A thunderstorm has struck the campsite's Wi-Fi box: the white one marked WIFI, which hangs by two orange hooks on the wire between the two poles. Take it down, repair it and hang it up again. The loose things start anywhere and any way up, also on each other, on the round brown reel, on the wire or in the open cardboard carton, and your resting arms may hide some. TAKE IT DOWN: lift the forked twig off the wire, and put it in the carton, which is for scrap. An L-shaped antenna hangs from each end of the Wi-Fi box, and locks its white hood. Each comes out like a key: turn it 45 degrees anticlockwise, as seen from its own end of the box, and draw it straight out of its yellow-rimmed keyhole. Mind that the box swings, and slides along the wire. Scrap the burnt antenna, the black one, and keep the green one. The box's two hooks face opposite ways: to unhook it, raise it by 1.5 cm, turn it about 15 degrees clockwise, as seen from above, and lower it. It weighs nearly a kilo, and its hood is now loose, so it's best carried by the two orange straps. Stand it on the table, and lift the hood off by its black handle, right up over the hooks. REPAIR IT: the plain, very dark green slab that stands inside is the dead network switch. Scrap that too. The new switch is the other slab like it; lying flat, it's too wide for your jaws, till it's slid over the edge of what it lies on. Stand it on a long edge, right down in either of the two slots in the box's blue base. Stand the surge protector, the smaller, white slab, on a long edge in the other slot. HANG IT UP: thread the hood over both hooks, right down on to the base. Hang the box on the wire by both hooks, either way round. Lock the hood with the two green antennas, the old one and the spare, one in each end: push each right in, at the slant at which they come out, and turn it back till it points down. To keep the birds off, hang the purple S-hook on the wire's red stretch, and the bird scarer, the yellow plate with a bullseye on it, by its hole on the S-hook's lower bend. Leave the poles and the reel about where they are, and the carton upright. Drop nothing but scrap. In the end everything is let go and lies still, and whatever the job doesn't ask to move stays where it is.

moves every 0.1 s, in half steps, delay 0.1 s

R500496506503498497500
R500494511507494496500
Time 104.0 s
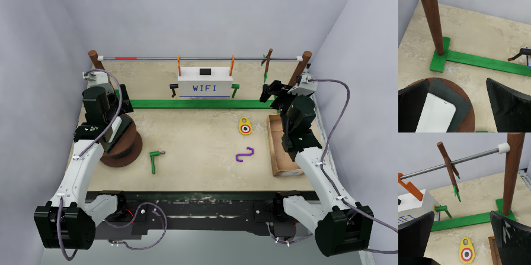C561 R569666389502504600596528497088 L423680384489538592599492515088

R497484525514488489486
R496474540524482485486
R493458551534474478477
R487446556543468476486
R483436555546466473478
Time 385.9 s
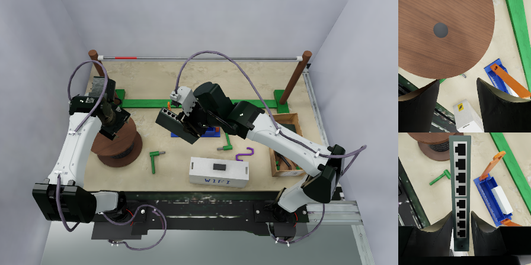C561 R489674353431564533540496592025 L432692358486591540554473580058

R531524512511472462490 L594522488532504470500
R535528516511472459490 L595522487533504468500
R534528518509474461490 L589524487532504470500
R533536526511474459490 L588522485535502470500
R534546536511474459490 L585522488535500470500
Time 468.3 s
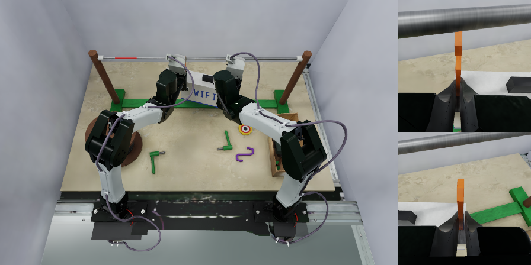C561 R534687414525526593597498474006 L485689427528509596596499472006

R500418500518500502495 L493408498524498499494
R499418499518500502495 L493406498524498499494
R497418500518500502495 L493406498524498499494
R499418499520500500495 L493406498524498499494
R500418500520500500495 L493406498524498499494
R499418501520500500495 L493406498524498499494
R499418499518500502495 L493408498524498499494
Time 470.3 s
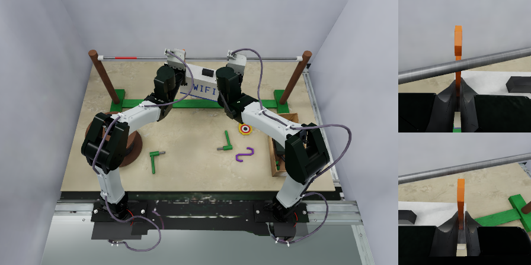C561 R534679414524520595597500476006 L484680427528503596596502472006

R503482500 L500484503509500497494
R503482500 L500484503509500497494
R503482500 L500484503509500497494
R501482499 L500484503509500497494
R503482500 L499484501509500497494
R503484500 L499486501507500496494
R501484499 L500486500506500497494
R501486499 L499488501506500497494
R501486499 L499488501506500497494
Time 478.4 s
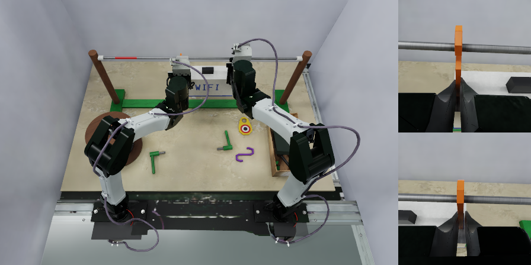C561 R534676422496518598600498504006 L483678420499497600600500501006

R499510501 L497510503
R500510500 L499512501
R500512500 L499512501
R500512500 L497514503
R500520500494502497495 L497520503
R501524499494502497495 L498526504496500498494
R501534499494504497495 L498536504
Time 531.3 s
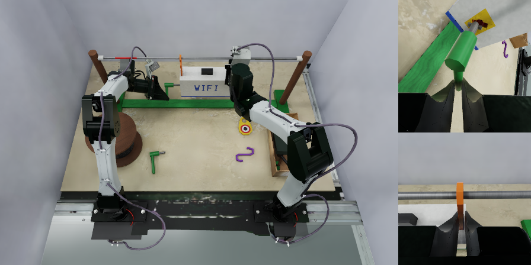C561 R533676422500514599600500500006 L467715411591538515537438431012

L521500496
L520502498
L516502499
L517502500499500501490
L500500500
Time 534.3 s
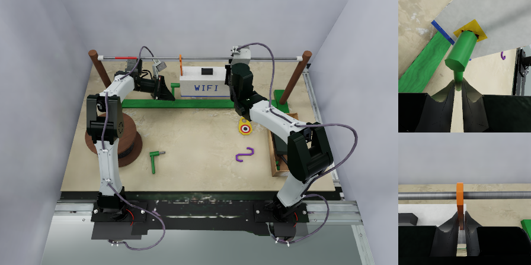C561 R533676422500514599600500500006 L473714411592538513536437431012

L503502503
L503502503
L503502503
L503502503
L503502503
L503502503
L503502503
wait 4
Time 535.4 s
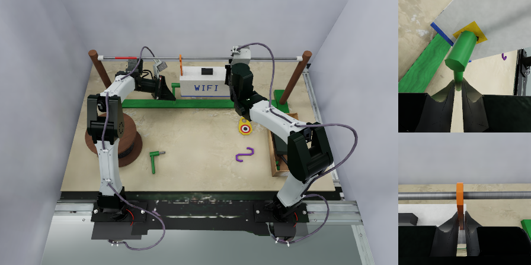C561 R533676422500514599600500500006 L474715411592538513536438430012

hold
hold
L500502500503500500490
L501502501507500499490
L503506506518500499490
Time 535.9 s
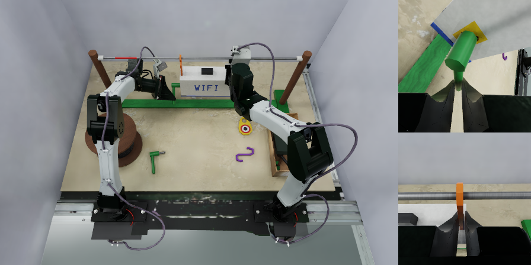C561 R533676422500514599600500500006 L474715411592537514535439429012

L504508510527500499490
L505508514537500498490
L505508517542500501490
L505508520547500500490
L505508523548500501490
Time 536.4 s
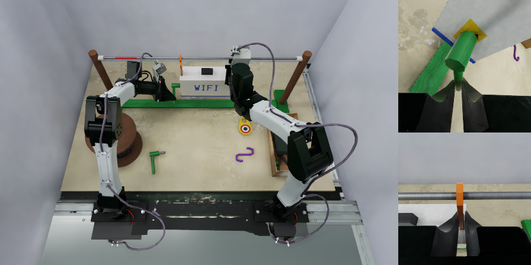C561 R533676422500514599600500500006 L474717414592532522535455418012

L504508524550500500490
L504508524550502500490
L504506524551502501490
L502504523549502503490
L502502520541502502490
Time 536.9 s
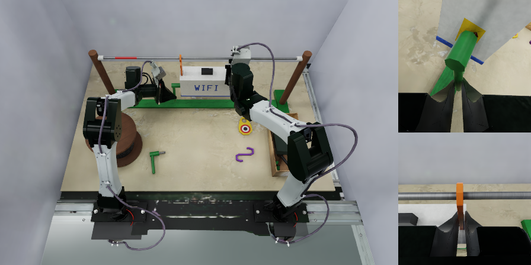C561 R533676422500514599600500500006 L474718418592524530535479409012

L501502518538502502490
L504502518540502501490
L502502517537502501490
L504502516534504501490
L504502513525506501490
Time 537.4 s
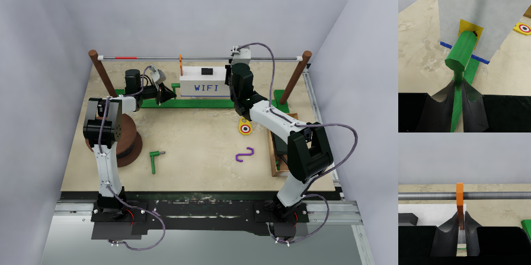C561 R533676422500514599600500500006 L474718420592519535537495407012

L504502510520506500490
L504502507514506500490
L503502506513506499490
L503502506511506500490
L504502504511506500490
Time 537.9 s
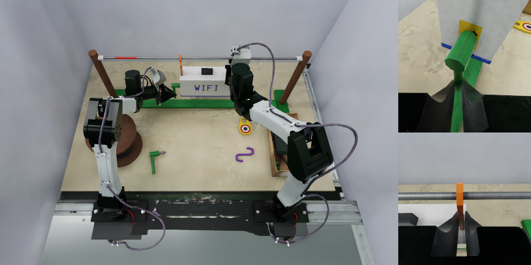C561 R533676422500514599600500500006 L474718421592518536537499407012

L504502504511506500490
L504504504511506500490
R501498501503500500495 L504502504511506500533
R501494501 L504502504510506499533
R501488499 L499506501508506503529
R500482500506500503495 L490516498500504506500
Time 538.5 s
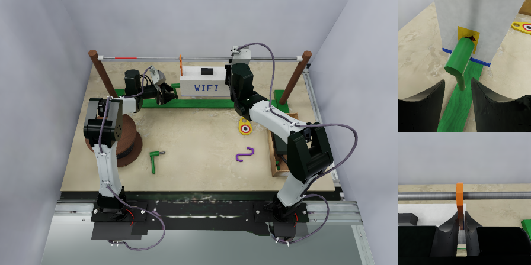C561 R533676422500514599600500500006 L474716421592515535535504406043

R500480500506500503495 L473520492495502513500
R501476499506500503495 L459518486490500518500
R500478500506500503531 L448508478490500524500
R501478499506500503531 L437492474489498529500
R500476492506500503527 L443494458489498535500
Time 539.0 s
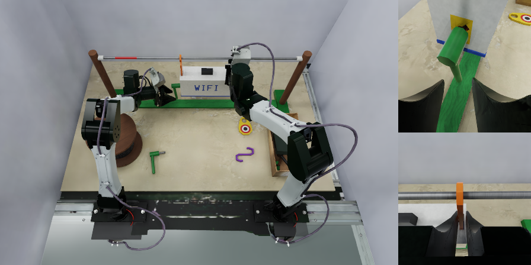C561 R533677421500516599600500500034 L470716418591523533533504406043

R500470486508500503500 L452506441488496542500
R499466467510500504500 L465528417483494549500
R500458450510500504500 L470548402480492555500
R498446452511500506500 L475560413478492546500
R498444446510500507500 L481566408476494548500
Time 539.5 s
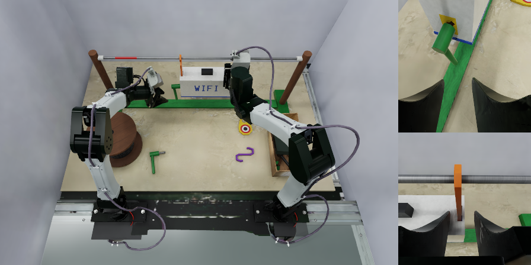C561 R533680416500518598600498500036 L465711407583543536534512407043

R500442445511500509500 L480566406478492549500
R501448452510500507500 L477562417478492543500
R498448460511500509500 L478552413481494546500
R498446472512502510500 L474548414483492549500
R499454479512502510500 L474552420482494545500
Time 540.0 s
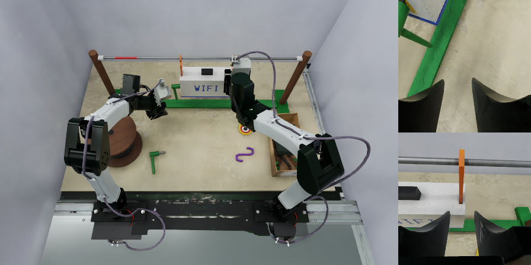C561 R533677409500519598600496501036 L464715394571561536534515407043

R500458483512500510500 L472552410479494548500
R500454489512500510500 L468548412479494553500
R500452492514500512500 L463554400473496559500
R497448494514500512500 L461550396467500561500
R497448494514500512500 L454546400463500563500
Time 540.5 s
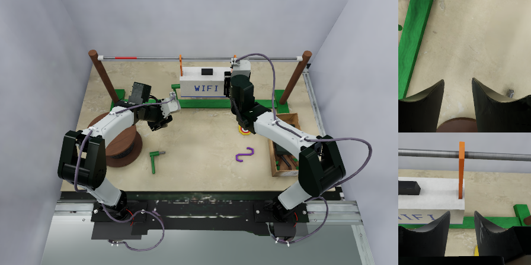C561 R534679408500520598600495501036 L465717380554578532530518406043

R497448494514500512500 L446546403462502564500
R497448494514500512500 L447534407462502564500
R497446494515500513500 L450522413465504564500
R499446496515500513500 L455516435471502550500
R499450496514500512500 L453520437471502547500
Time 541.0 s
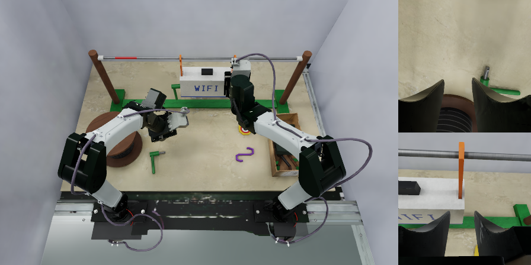C561 R534677407500519598600496501036 L462721366530594518521512403043

R497456497512500510500 L453524439469500546500
R496462498511500509500 L456524440469500546500
R496462498511500509500 L464520451475500538500
R496462498512500510500 L464522457478500535500
R496462498511500509500 L466522464479498531500
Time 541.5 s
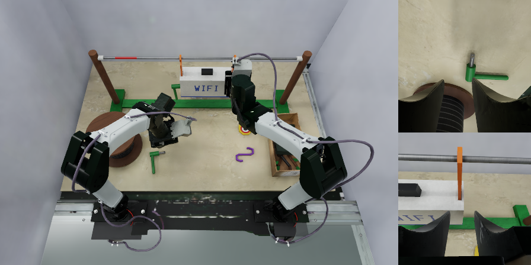C561 R534677407500519598600496500036 L460722359516598510519507402043

R496462498511500509500 L468524464479500531500
R496462498511500509500 L468526464478500529500
R496462498512500510500 L470524468480500528500
R496462498511500509500 L470526471481500526500
R496464498511500509500 L471530472482500525500
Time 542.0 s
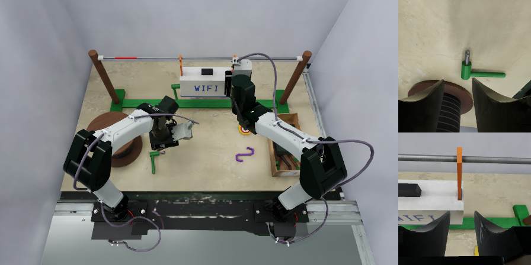C561 R534676407500518598600497500036 L459724357510599508518506402043

R497466500511500509500 L471528475482500522500
R496468501511500509500 L471524475484500521500
R496468501511500509500 L468522475484500521500
R496468501511500509500 L470522474483500519500
R497468500510500507500 L470522474483500519500
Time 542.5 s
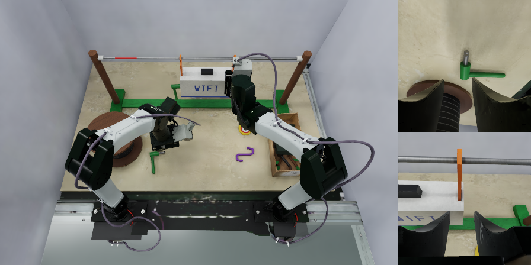C561 R534676407501518598600497500036 L459724357509599507518506402043

R496468498510500507500 L470522474483500519500
R496472498508500509500 L470522474483500519500
R497474500507500507500 L470522474483500519500
R499476501507500507500 L470522474483500519500
R499478501508500506500 L472518477484500518500
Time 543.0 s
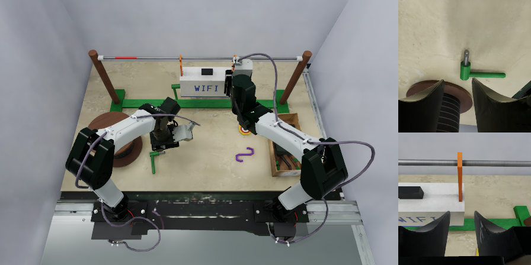C561 R534675407500517599600498500036 L458726357506600505518504402043

R499478501507500504500 L478510480488500514500
R499478501507500504500 L486500486494500508500
R499480501507500504500 L492498491
R499480501507498504500 L493498493
R499480501507498504500 L494498494
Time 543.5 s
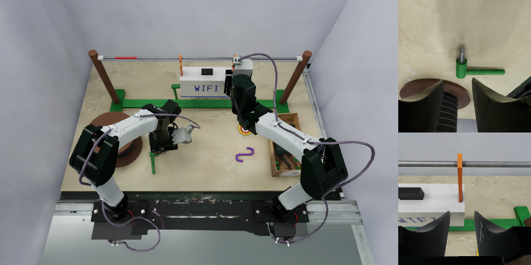C561 R534675407500516599600499500036 L456727355501600502518501402043

R499480501504498504500 L496498493
R497482500504498504500 L496498493
R497482500504498504500 L496498493
R499482501504498504500 L496498493
R500482500504498504500 L496498493
R497482500504498504500 L496498493
R497482500504498504500 L497498494
R499482501504498504500
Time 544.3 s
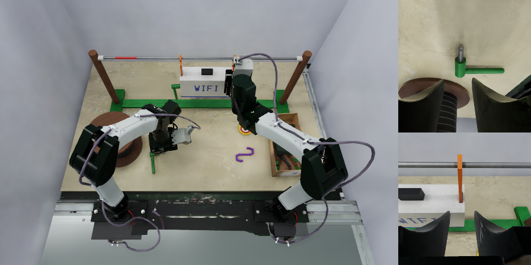C561 R533674407500516599600499500036 L456727354500600501518500402043

R497482500504498504500
R499482501504498504500
R499482501504498504500
R497482500506498503500 L500504500
R499482501506498503500 L497510500
R499482501504498504500 L496522498503500500500
R499482501504498504500 L496534498
R497482500504498504500 L498528504
R497482500504498504500 L504526510507498496500
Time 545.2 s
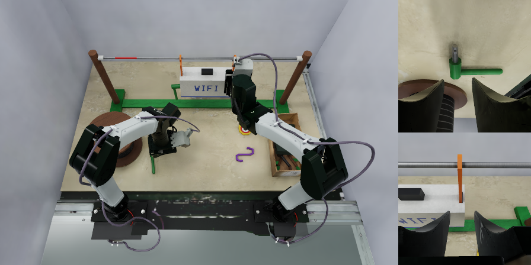C561 R533674407500516599600499500036 L454731352499600499518499402043

R499482501504498504500 L505526514507498496500
R499482501506498503500 L505528511506498497500
R499482501506498503500 L504526510
R497482500504498504500 L505526511
R497482500504498504500 L504524510
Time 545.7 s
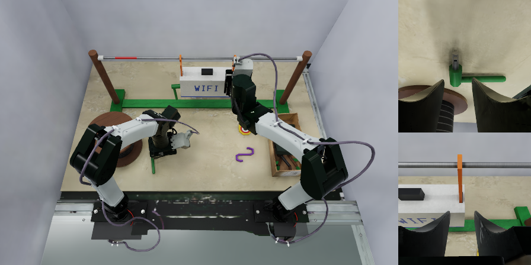C561 R533674407500516599600499500036 L454734353500600501519501402043

R499482501506498503500 L503524509
R499482501506498503500 L503522509
R499482501506498503500 L501520507
R499482501506498503500 L503518506
R499482501504498504500 L503514506
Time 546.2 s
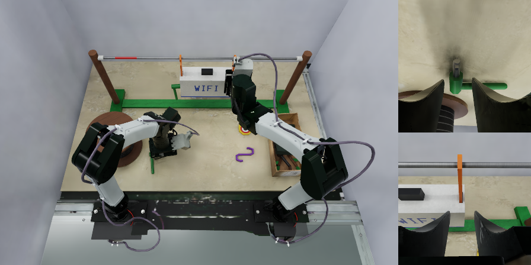C561 R533674407500516599600499500036 L455736353500600501519501402043

R499484499 L503510506
R500486500 L501510504
R499488501 L501510504
R497492503 L501510504
R497492503 L501508504
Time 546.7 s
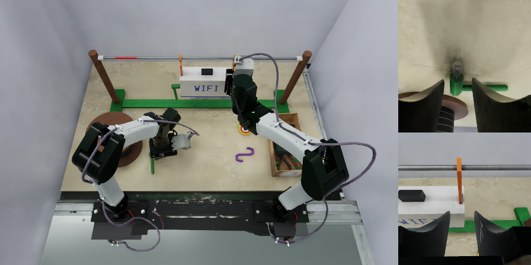C561 R534673407500515599600500500036 L455737353500600502519501402043

R497492503 L501508504
R497492503 L501508504
R497494503 L501508504
R497492503 L501508504
R497492503 L501508504
R497492503 L500506503
R497492503
R497492503
R499494501
R497492500
R499494501 L497502500
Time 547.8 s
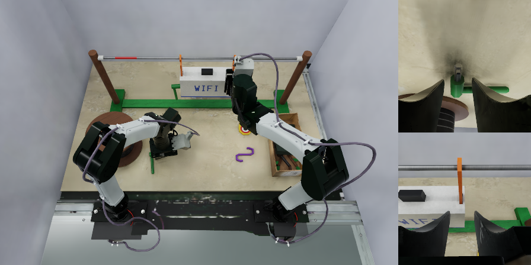C561 R533673407500515599600500500036 L455737353500600502519502402043

R499494501 L497502500
R499494501
R499494501
R499494501
R499492501
R499492501
R499494501
R499494501
R499494501 L499502499500500500460
R499492501 L499502499500500500460
R499492501 L500502500500502500470
R500494500 L501502504501502499482
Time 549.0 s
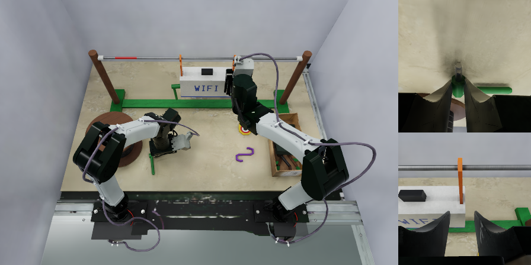C561 R533673407500515599600500500036 L455737353500600501519501402019

R501494501 L501502504501502499482
R501494501 L501502504501502499482
R499494501 L501502504
R499494501 L501502504
R499494501
R500494500 L501502504
R499494501 L501502504
R499494501 L501502504
R500494500 L501502504
R500494500 L503502503
R500494500 L503502503
R501494501 L501502504
R500494500 L501502504
R500494500 L501502504
R499494501 L501502504
R500494500 L501502504
R500494500 L501502504
R500494500 L501502504
R501494501 L501502504
R501494501 L501502504
R500494500 L501502504
R499494501
R499494501 L501502504
R499494501
R499494501 L503502503
R499494501
R499494501 L501502504
R499494501 L501494504
R500494500 L500484503
R501494501 L503462503
R501494501 L501440504501500499490
R500494500 L507422507500492497490
R499494501 L512406513502482493490
R499496501 L518410513500470489490
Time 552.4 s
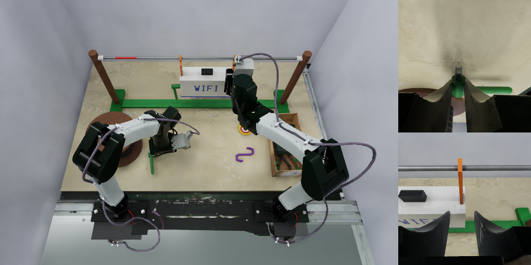C561 R533673407500515599600500500036 L455732353499600499521500402019

R499494501 L520422506496458487490
R499496501 L520432500492450486490
R500496500 L521438499488446484490
L524442499486444483490
L527446499483444483490
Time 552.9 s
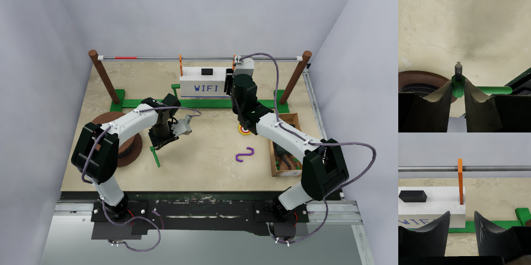C561 R533673407500514599600501500036 L458722356505600499545497411019

R496494496504500496500 L527450496483442483490
R493494493506498492500 L530450496482442481490
R486490480513496482500 L530448496482442481490
R478492468516492471500 L533446499484442480490
R474496456521492458500 L533446499485442481490
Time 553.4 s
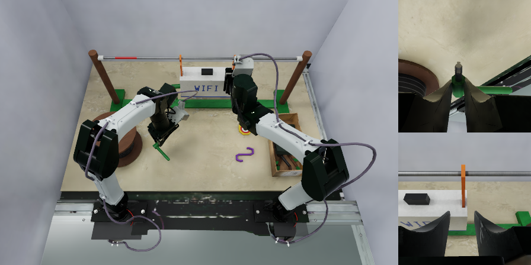C561 R531669406497509600600498504036 L462716357513599494571487431019

R477502453522494451500 L533446499485442481490
R483502453527494447500 L532444502485442481490
R483498453528496446500 L534444504484442480490
R484492452531496446500 L534444504484442480490
R481488451531496446500 L534444504484442480490
